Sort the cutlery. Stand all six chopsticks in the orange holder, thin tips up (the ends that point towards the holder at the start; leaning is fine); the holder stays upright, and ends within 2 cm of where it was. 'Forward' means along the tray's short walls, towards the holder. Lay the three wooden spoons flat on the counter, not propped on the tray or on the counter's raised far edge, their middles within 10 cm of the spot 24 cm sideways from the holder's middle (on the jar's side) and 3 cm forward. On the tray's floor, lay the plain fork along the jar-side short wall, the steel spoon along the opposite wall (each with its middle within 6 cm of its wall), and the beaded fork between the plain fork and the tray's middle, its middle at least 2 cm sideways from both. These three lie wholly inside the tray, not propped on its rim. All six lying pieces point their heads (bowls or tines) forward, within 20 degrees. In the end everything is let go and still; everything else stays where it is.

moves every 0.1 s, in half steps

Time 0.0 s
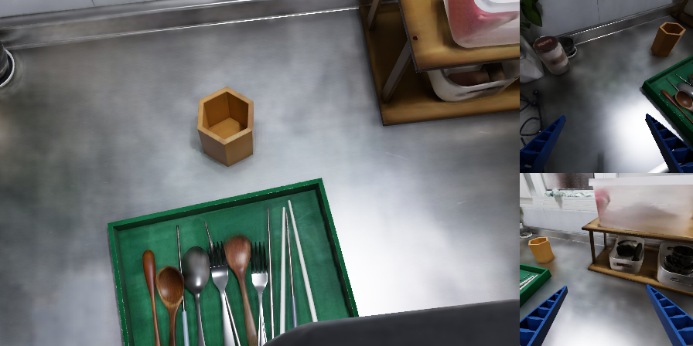C571 R606660292454525585588501548101e587648192 L404663269522559578596502472101e429639170

L507494509502504500500e494498501
L531478532510514501500e479490504
L564456559520530502500e461480506
L599442573524540501500e445468510
L627436574527546495500e434458517
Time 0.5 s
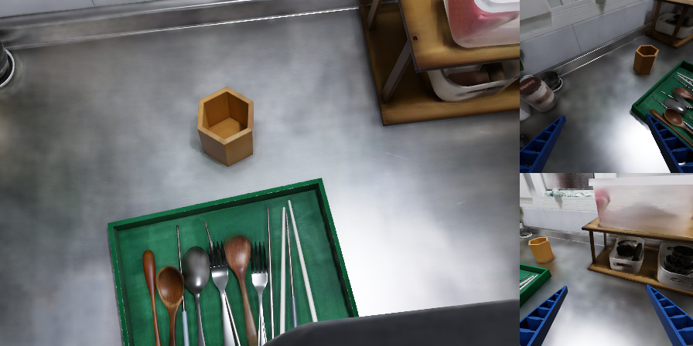C571 R606660292454525585588501548101e587648192 L419652282540546580587509452101e421633172

L648436563525548489500e429450522
L654444543520544482500e427442526
L650458525511538475500e430434531
L632480508501528474500e434430535
L609500498490518477500e444430536
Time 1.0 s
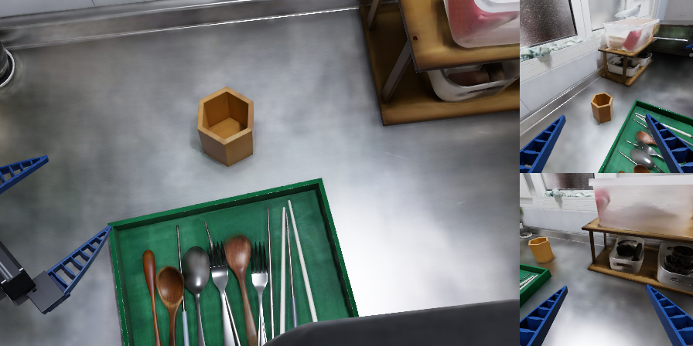C571 R606660292454525585588501548101e587648192 L456640291570524567569501427101e403618179

L584522489482510480500e452432537
L560536484477502485500e462438534
L538544484475498489500e471446529
L524540485481498494500e479460524
L511528489488498499500e488476515
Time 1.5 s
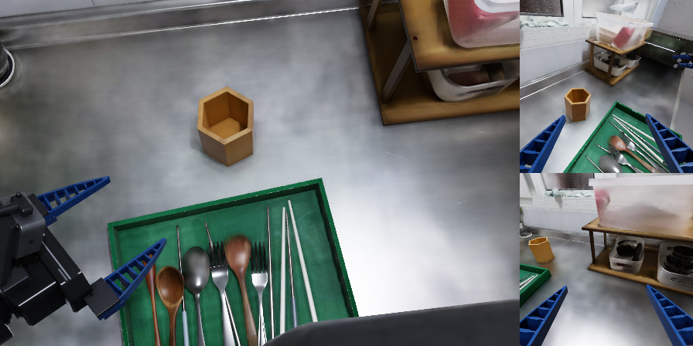C571 R606660292454525585588501548101e587648192 L467648289573527563568482429101e395605187

L507510495e495490506
L502502498
hold
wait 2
L502498502e500498502
L503492512498494496500e499502506
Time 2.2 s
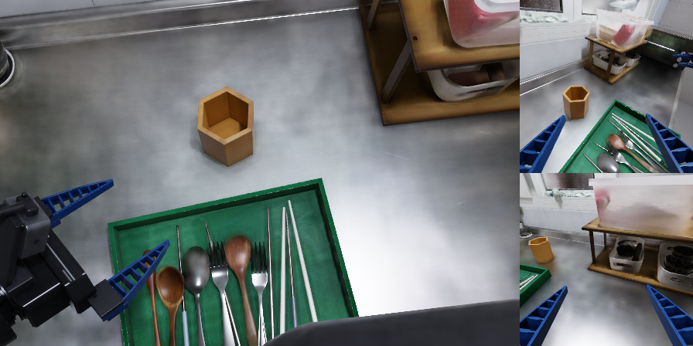C571 R606660292454525585588501548101e587648192 L468648289572528563569480430101e394604188

L503482528499488490500e499510510
L506474541500486484500e498518516
L506470551498480478500e498524522
L504472559497476475500e499526528
L506474559493476475500e498528534
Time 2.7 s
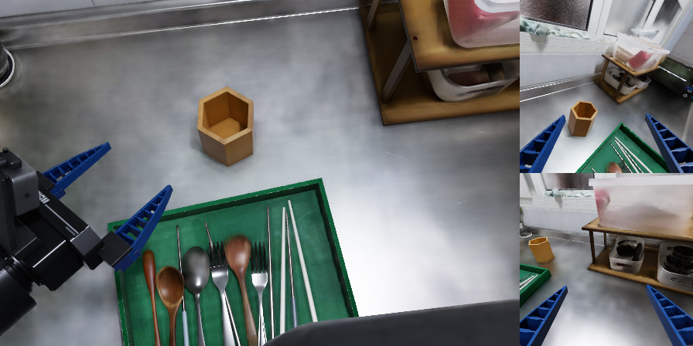C571 R606660292454525585588501548101e587648192 L468642301564518575576466444101e394609194

L509482561487476472500e500530540
L514494558481476472500e501530548
L518508552475476475500e500528552
L528524541468480478500e504528559
L537542526464484480500e505524563
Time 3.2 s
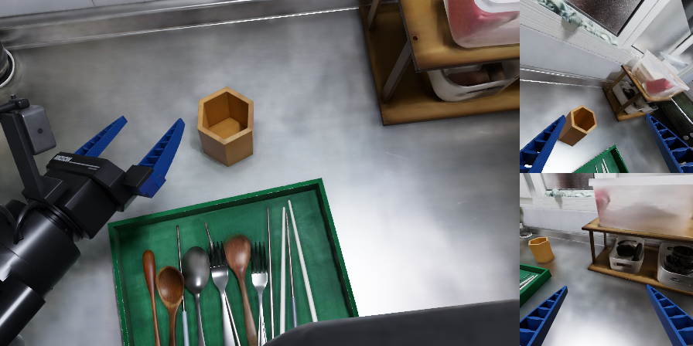C571 R606660292454525585588501548101e587648192 L471646315550525583575439474101e394616207

L545558509459488487500e507520567
L555570490452494495500e508516571
L560578468450498501500e512510576
L558584446449504508500e512502576
L552584425448510514500e514498574
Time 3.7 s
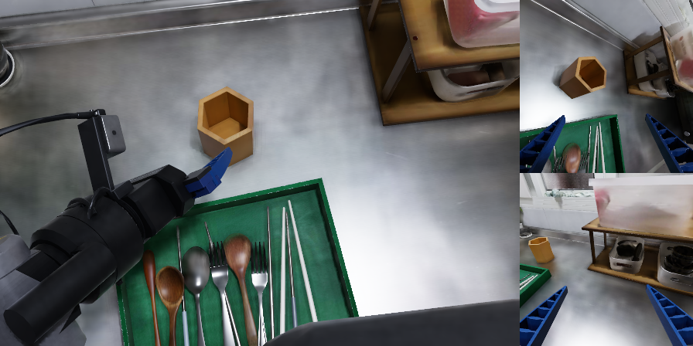C571 R606660292454525585588501548101e587648192 L483668307545562565576435509101e396618225

L538580410449514523500e516492572
L521574398453516529500e518488570
L504562392456520533500e519482566
L486550392460520536500e520480560
L469538398464520536500e518478554
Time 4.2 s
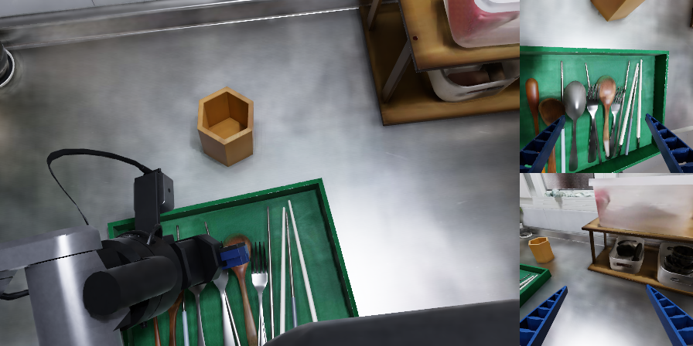C571 R606660292454525585588501548101e587648192 L483686279528593525593467518101e401614242

L458526407468520535500e517476546
L450514422474520533500e516478540
L451506436479518530500e516480534
L457500451483514524500e513482528
L467498466488512519500e512488521
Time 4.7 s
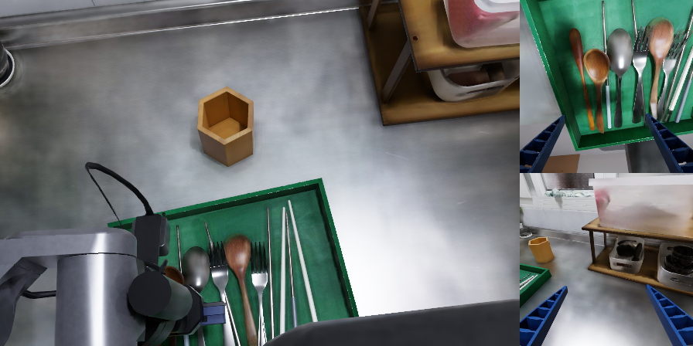C571 R606660292454525585588501548101e587648192 L471689261503600502600497509101e404609250

L482498482493508511500e509494513
L495498493e503498506
hold
hold
hold
hold
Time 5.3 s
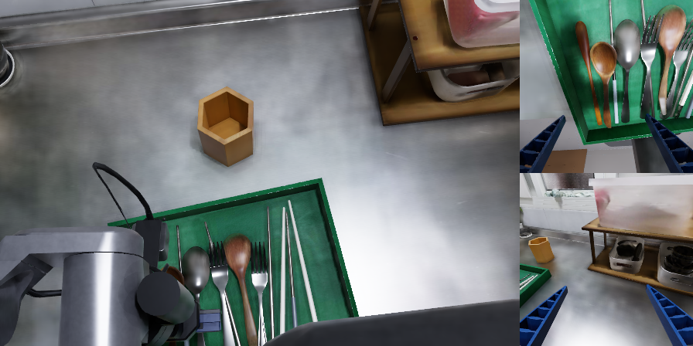C571 R606660292454525585588501548101e587648192 L469688259500600500600500506101e405609251

L500512500502500500460
L500524500504500500460
L501530494502498500460
L501530494502498500460
L500526496502500498463
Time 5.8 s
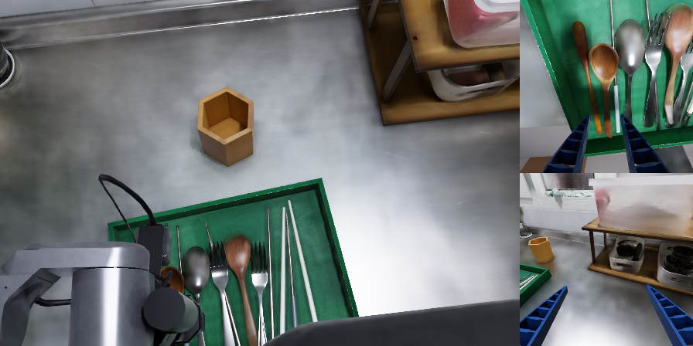C571 R606660292454525585588501548101e587648192 L469694259499600503600500506031e406612250

L500526496502500498480
L496528496504498500494
L499530494
L501530494502498500500
L500526496
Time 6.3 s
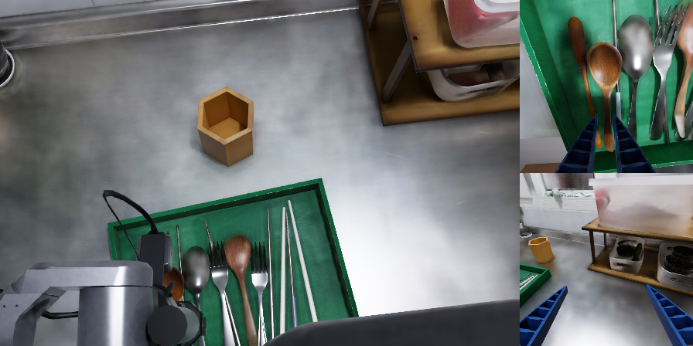C571 R606660292454525585588501548101e587648192 L469701259499600506600500507018e406616248

L500526496
L500528498
L500530498
L500524496
L500516496
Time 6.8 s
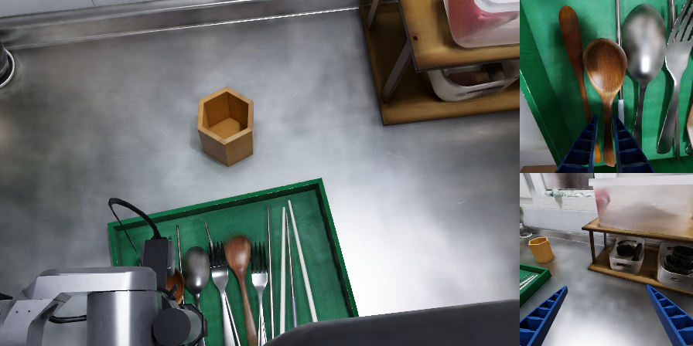C571 R606660292454525585588501548101e587648192 L469707259499600506600500507018e407619247

L502510498
L502506498502500500482
L502502498502500500482
L500500496498500500492
L500502498498500500492
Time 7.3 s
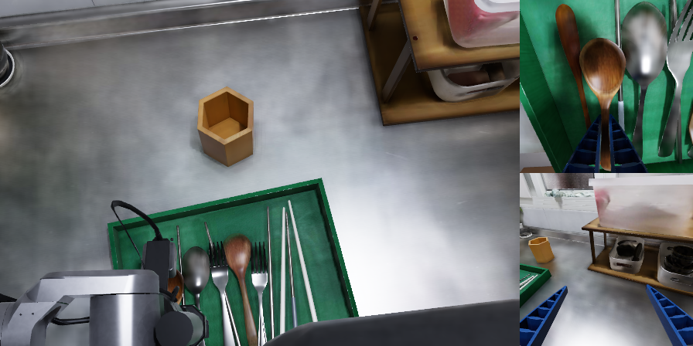C571 R606660292454525585588501548101e587648192 L469708259499600507600501507009e407620247

L500502498500500498492
L500490500
L498478500
L500470504
L499470506
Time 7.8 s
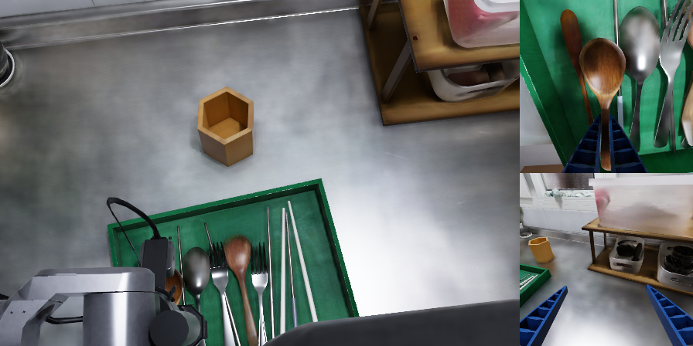C571 R606660292454525585588501548101e587648192 L469704259500600506600500507009e406618247

L499470508
L497478506
L497478506
L498474504
L499470508
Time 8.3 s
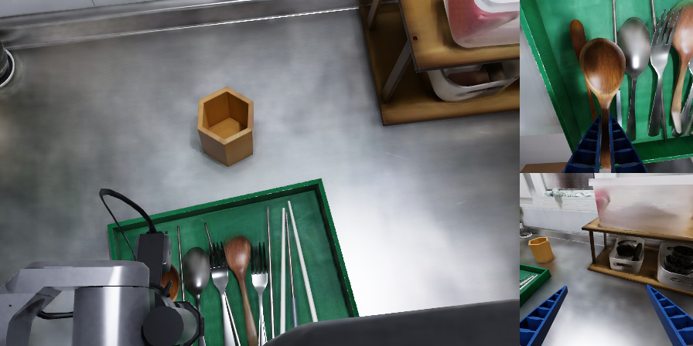C571 R606660292454525585588501548101e587648192 L469698259500600506600500507009e405614248

L499470508
L499470508
L499478506
L500490504
hold
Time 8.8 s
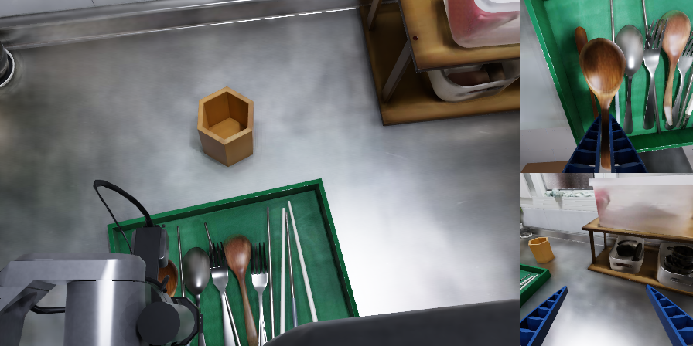C571 R606660292454525585588501548101e587648192 L469693260500600507600500507009e405612250

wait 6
L499500508e502502502
L499500530504500500492e504504504
L500502558510502501492e507508507
L501500585514502502492e513512509
L498496606516502504492e515516512
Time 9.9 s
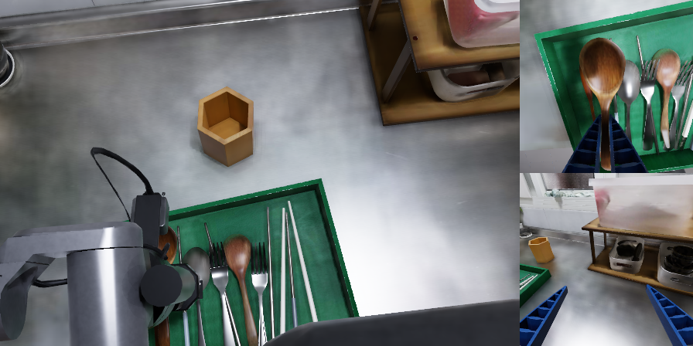C571 R606660292454525585588501548101e587648192 L468692272499599513600500506009e406612250

L492492626520500504492e517518512
L485486637520498502492e517518510
L472480642520498504492e519520510
L462476643517496506492e521522512
L447474635513492506492e523522513
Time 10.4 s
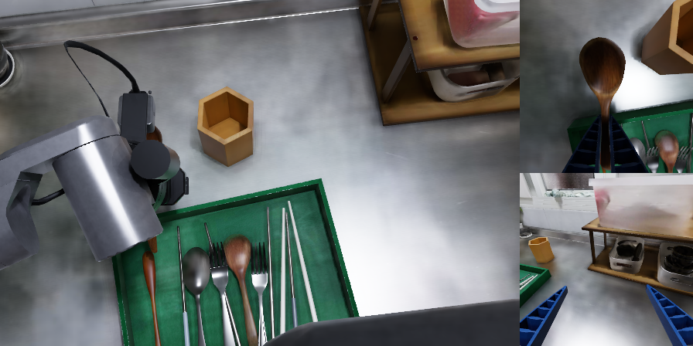C571 R606660292454525585588501548101e587648192 L460687311493595532600505507009e411618254

L434476624510490505492e523522511
L422484604506490505492e523524509
L416494583500490502492e523524507
L411506561494488499492e525524507
L413518539490488497492e525524507
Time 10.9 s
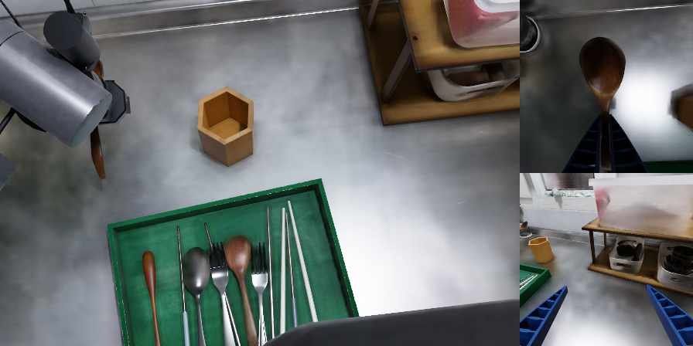C571 R606660292454525585588501548101e587648192 L438684335487594532599509514009e417623256

L418532515486488496492e524522505
L428544494483490494492e522520504
L440554479481494490492e522520502
L453558469481496488492e520518500
L468558460481496488492e518516502
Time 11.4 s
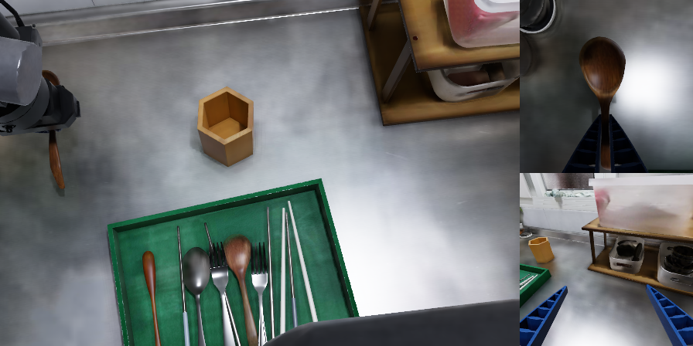C571 R606660292454525585588501548101e587648192 L421696332492598517598505519009e422628257

L481552458481498488492e516514502
L490544463485498490492e514510502
L495534471489498493492e508508499
L500522480494500495492e506506499
L503510492e502504498
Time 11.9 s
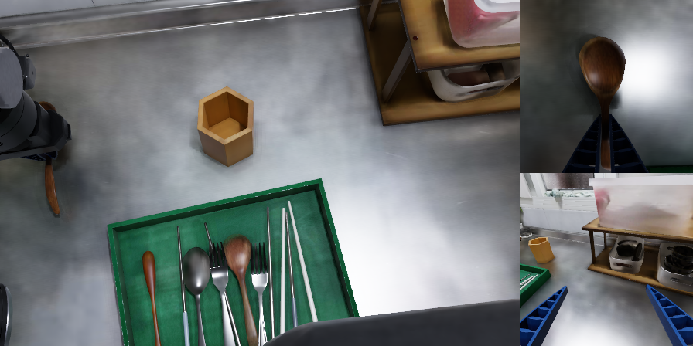C571 R606660292454525585588501548101e587648192 L418704325498600507598501520009e425630257

L504504498
L502504498
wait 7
L502512500
L502524500
L500524498
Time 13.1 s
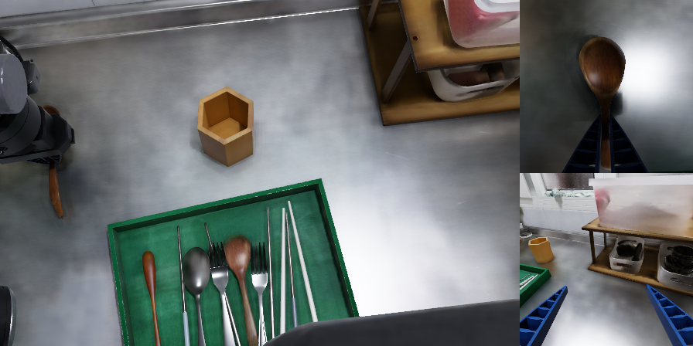C571 R606660292454525585588501548101e587648192 L419708324498600507598500519009e425631257

L500516500
L500512500
L502506502500502500514
L500502502498500500513
L502498502500500500509
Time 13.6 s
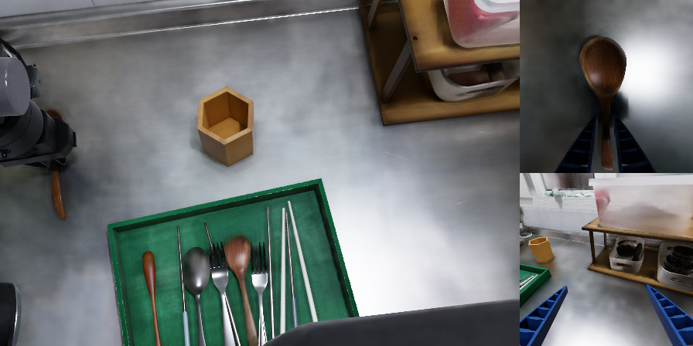C571 R606660292454525585588501548101e587648192 L419710324498600507598500519020e426630258

L502498502
hold
hold
L498488500
L498476500
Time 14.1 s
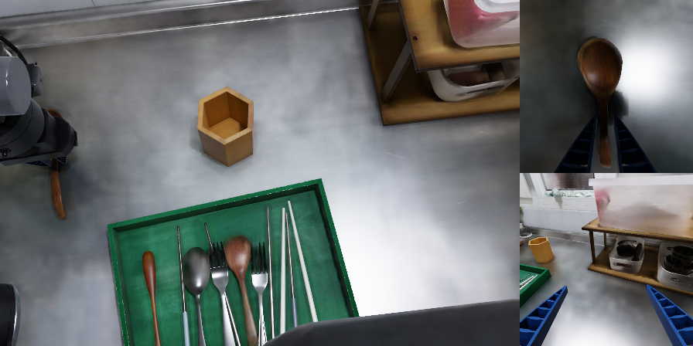C571 R606660292454525585588501548101e587648192 L419708324498600507598500518020e426631257

L498468500
L498468500
L498480500
L498480502
L498474500
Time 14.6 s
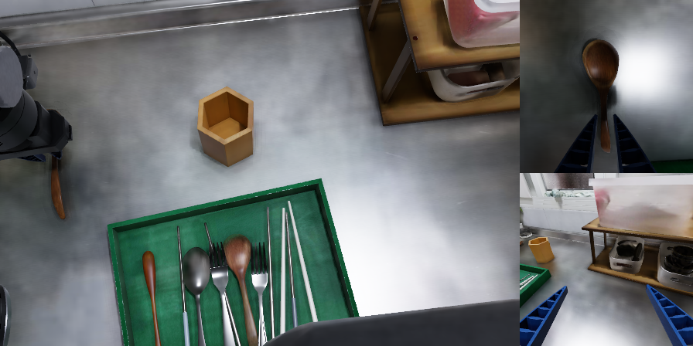C571 R606660292454525585588501548101e587648192 L419702324498600506598500518020e424630257

L496468502
L498468504
L498478504
L500490504
L498496502e492490501
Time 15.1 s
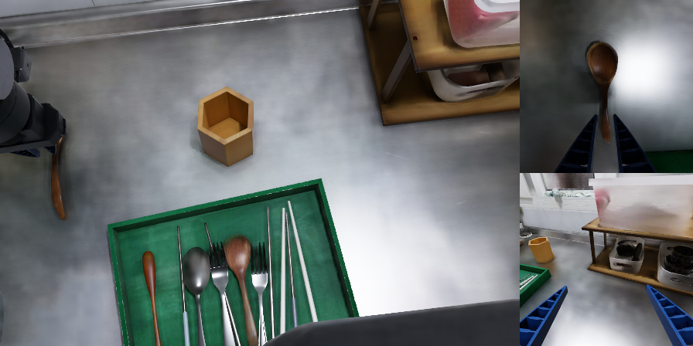C571 R606660292454525585588501548101e587648192 L419698324499600507598500518020e423629257

L498496502e492490501
L496496500
hold
hold
hold
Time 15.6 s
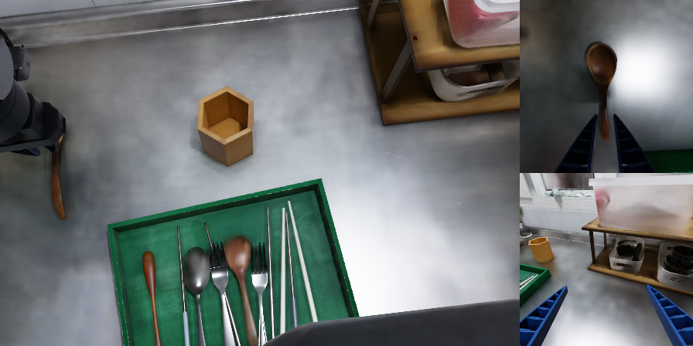C571 R606660292454525585588501548101e587648192 L419697324498600507598500519020e422628257

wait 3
L500498502e500498502
L499492508504498502500e498496500
L500482514507498507500e492496497
L506476517511498511500e489494495
L514474518513498513500e485494492
L523474515513502513500e483492490
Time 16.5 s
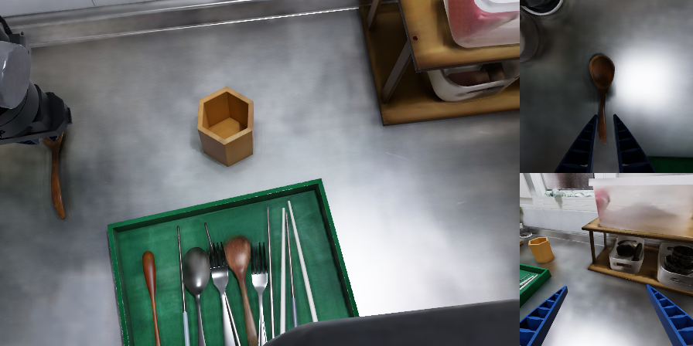C571 R606660292454525585588501548101e587648192 L421692328490598515597507522020e419627255

L531476507513502511500e479492488
L543480497515502510500e476492483
L557488480513506507500e472492481
L567500461510508505500e474490481
L573510444506506503500e474488479
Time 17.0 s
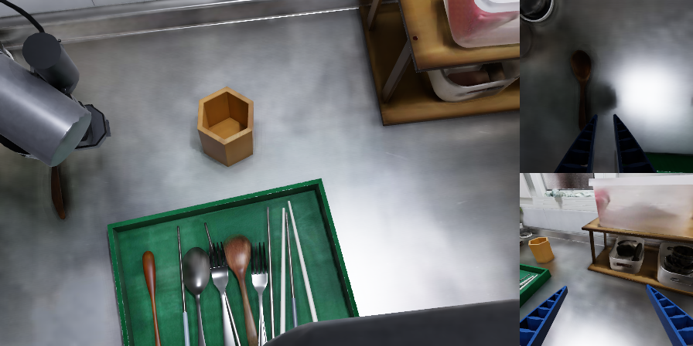C571 R606660292454525585588501548101e587648192 L435688323484595526597510522020e412624250

L575518424502506498500e474488479
L575524404498508496500e472486477
L571528385493508493500e474486477
L566528372489506491500e476486477
L557526367487504491500e478488478
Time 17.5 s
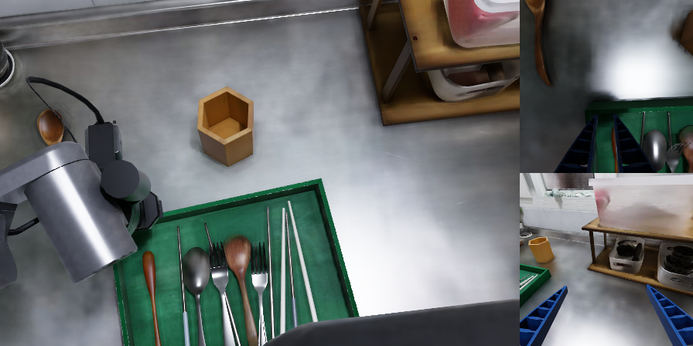C571 R606660292454525585588501548101e587648192 L454695295491597522598505518020e406620245

L547520366485504492500e480488480
L538514369483502492500e484488482
L531508383483500492500e486488484
L523502404487498493500e487490487
L514500429490500495500e491492489
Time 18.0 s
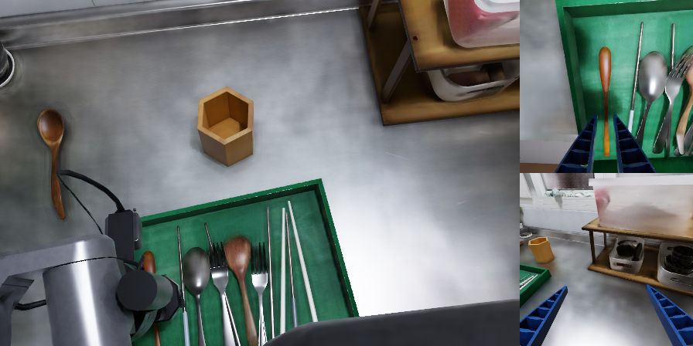C571 R606660292454525585588501548101e587648192 L462697265498600509598501518020e402618241

L509500459494500497500e495496493
L504500484e498500498
hold
hold
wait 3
L502510502
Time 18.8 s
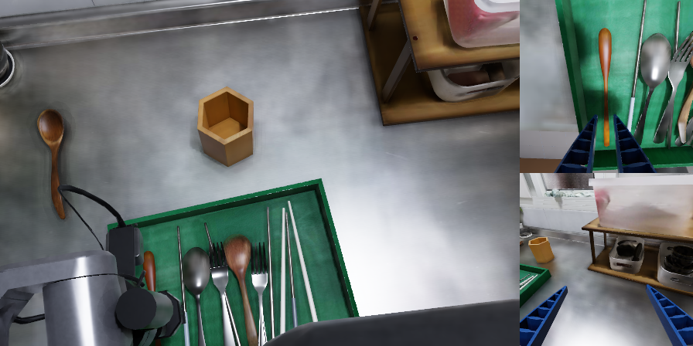C571 R606660292454525585588501548101e587648192 L463697261498600507598500519020e401618240

L502522502
L502530498
L502530496
L502528496
L502528498
